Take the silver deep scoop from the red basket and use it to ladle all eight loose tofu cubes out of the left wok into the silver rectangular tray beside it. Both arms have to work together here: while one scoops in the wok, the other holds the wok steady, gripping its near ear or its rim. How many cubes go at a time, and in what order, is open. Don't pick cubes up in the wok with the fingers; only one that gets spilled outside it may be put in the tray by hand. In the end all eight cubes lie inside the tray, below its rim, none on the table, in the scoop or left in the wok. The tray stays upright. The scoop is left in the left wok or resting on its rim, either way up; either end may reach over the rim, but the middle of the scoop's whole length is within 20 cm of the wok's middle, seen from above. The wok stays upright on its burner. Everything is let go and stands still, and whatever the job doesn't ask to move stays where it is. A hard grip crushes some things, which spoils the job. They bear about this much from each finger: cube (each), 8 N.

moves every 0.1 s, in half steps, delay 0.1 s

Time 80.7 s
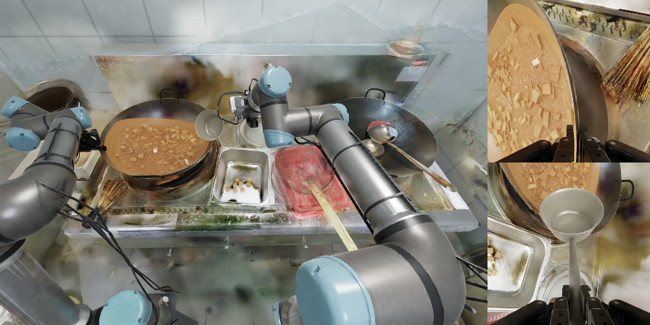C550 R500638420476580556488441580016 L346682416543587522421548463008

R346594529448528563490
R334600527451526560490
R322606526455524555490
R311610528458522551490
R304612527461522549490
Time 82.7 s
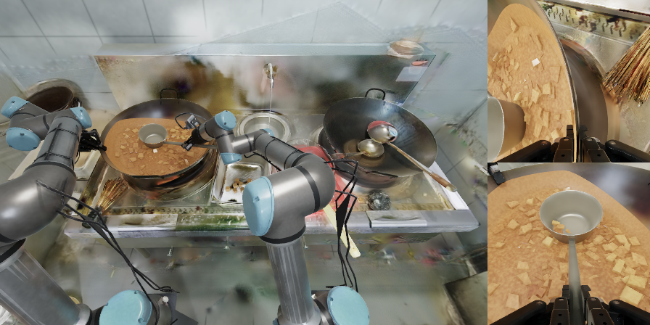C550 R431691431432569525539505592016 L346682416543587522421548463008

R498506497
R498506497
R498506497
R498504497
R500504496
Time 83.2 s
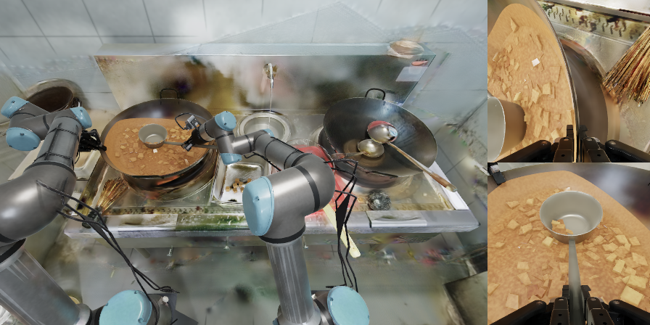C550 R430691431432569525539505592016 L346682416543587522421548463008

R501504497
R501504497
R501504497499500498528 L500498500500500500537
R501504497499500498528 L500498500500500500537
R501504497499500498528 L500496500500500500537
R503504496499500498528 L500496500500500500537
R503494498500500500520 L497492499500500500525
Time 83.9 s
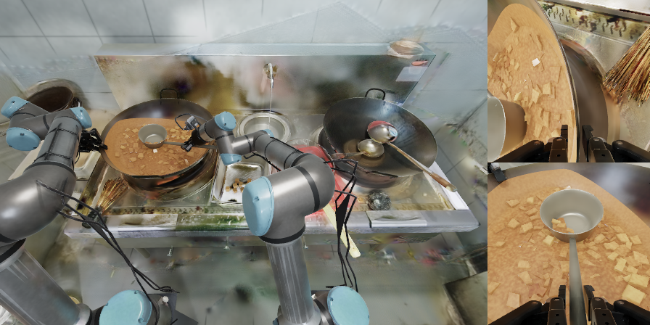C550 R430691431432569525539505592032 L347682416543587522421548463027

R506488499500500500505 L495486498500500500510
R516464496 L484466493
R524438494 L475448489
R549416493498498492500 L461424480
R570400493492498482500 L452402476
